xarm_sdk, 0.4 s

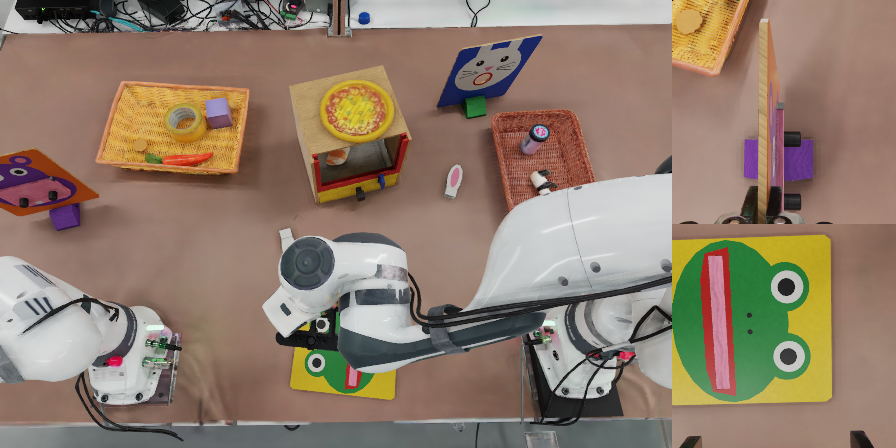R 37 58 202, 1 -1 -100, 10 99 0, 84. L 345 786 266, 6 -23 -97, -97 -25 0, 5. Camera -98 23 1034, 35 0 -94, -1 -100 -1
right.set_servo_cartesian([36.6, 58.5, 202.1, -179.7, 0.4, 174.1])
right.set_gripper_position(843)
left.set_servo_cartesian([345.3, 786.3, 266.3, 179.8, -13.9, -75.3])
left.set_gripper_position(52)

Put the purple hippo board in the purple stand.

right.set_servo_cartesian([36.5, 58.2, 202.1, -179.7, 0.3, 174.1])
right.set_gripper_position(847)
left.set_servo_cartesian([344.7, 784.6, 253.1, 179.7, -13.8, -75.3])
left.set_gripper_position(0)
